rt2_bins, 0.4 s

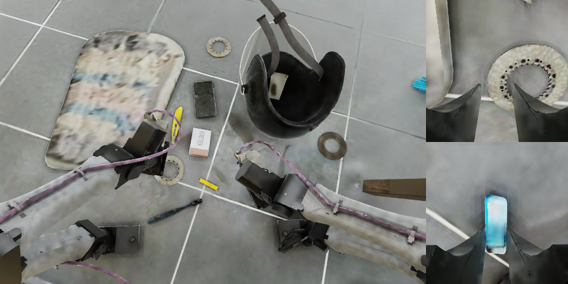R 113 -154 16, 23 12 -97, 46 -89 0, 22. L 218 163 24, 34 -10 -93, -24 -97 2, 36. Camera 66 3 728, 30 -3 -95, -3 -100 2

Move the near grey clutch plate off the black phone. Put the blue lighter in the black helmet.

0 134 123 167 127 129 124 255 127 129 138 128 127 128 147
